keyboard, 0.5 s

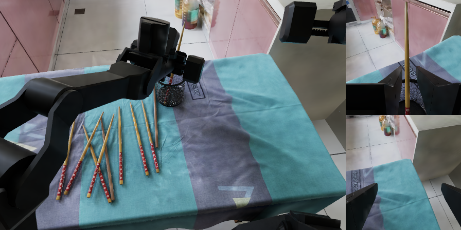R 286 263 381, 11 64 76, 99 -2 -13, 86. L 11 417 487, 34 46 82, 92 0 -38, 18. Camera 550, 1 82 57, 100 -1 0

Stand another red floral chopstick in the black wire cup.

L> a58 r3 s59 k11 q2 j7
